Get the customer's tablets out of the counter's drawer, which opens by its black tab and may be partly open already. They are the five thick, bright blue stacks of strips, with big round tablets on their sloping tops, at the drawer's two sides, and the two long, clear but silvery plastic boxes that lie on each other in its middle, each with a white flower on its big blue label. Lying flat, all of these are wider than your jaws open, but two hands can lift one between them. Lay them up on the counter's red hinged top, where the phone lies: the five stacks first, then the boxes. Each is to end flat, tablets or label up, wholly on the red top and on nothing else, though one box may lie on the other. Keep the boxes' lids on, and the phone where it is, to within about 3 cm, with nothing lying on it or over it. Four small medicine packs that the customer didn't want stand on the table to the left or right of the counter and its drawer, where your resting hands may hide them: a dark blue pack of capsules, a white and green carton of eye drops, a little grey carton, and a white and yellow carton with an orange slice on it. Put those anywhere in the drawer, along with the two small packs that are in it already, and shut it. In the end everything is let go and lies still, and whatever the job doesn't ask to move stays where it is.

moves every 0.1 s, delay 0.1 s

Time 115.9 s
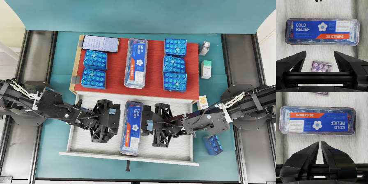C574 R514677264446584505506498600000 L480678270555584494490500401063

hold
hold
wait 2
R500513499500502500500 L499512501500502500500
R499525498500504500500 L499523502500503499500
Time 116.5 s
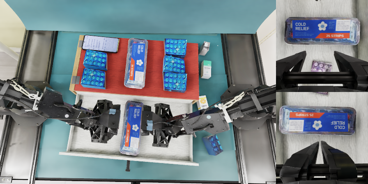C574 R514678264447584505507498600000 L480679270554584494489500401063

R500522497 L499520502
R500520497 L500519502
R500520499 L501519504
R500520499 L501520503
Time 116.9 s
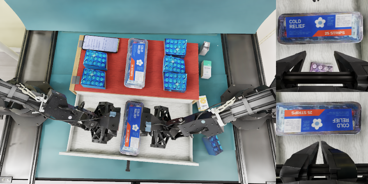C574 R513687264447584507510498599000 L480687269554584493486501401063

R500517499 L501516503
R500514500 L502513503
R499511499 L502511502
R499510499 L503509502
